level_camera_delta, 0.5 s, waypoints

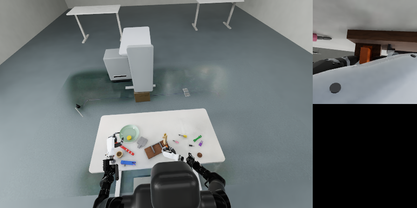R 70 1198 499, -16 50 85, -96 11 -24, 20, tips -26 119 184, -32 165 206, -38 125 157, -59 130 148, -79 136 140. L -313 1001 515, 66 15 74, -55 -58 60, 43, tips 9 109 197, 11 185 203, 23 127 151, 45 133 146, 66 138 140. Camera 1238, -2 76 65, 100 2 0

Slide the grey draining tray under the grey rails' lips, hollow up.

R501498496500500500512t500498501i500503501 L500500500500500500499t500500500i500501500
